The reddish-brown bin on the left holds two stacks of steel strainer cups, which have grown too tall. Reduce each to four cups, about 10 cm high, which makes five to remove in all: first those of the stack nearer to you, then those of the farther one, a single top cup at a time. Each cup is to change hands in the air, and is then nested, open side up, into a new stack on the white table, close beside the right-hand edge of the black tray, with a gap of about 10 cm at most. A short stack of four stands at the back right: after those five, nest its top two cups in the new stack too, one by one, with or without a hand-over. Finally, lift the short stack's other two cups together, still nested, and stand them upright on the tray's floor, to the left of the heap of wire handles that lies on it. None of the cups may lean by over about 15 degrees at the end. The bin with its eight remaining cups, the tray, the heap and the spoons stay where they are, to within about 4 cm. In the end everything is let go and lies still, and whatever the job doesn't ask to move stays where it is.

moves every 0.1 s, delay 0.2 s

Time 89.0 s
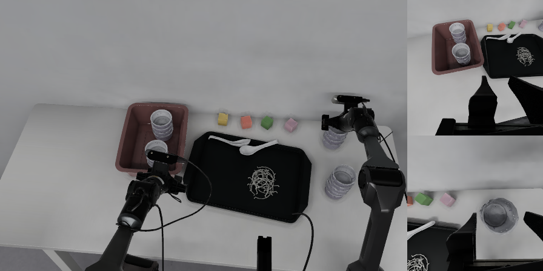C554 R621782466505587550600499491099 L475758401519575563595502469049

R498506501500501501495
R498504501
R498503501
R499502501
R499502501501500500475
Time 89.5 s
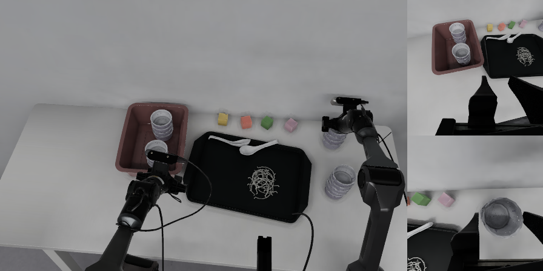C554 R621784466505587550600499491091 L475758401519575563595502469049

R499501501501500500475
R499501501501500500487
R500502499500500500490
R500502499500500500490
R500502499500500500490
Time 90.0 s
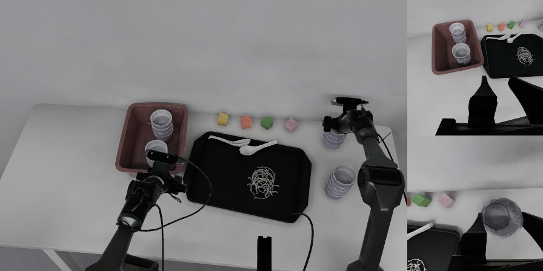C554 R621784467505586550600499491077 L475758401519575563595502469049

R500494499
R500485500
R500472500
R500460501
R499451491
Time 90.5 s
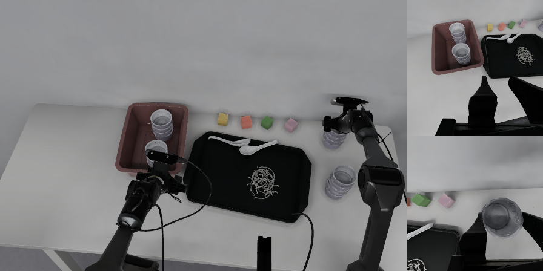C554 R621784467505586550600499491077 L475758401519575563595502469049

R498447480502500500490
R496454469504500499490
R495464463504499499490
R494474463504499499490
R493479464505499499490
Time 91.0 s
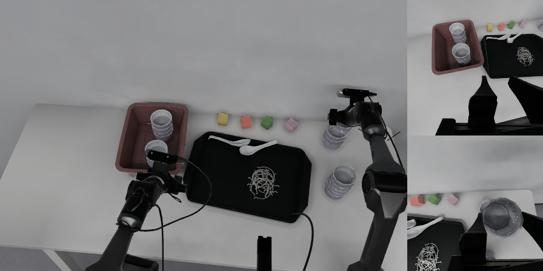C554 R621768460506586551599499490077 L475758401519575563595502469049

R492481462506499499490
R493483464507499499490
R494487463507499499490
R494491462507498499490
R494494463507498499490
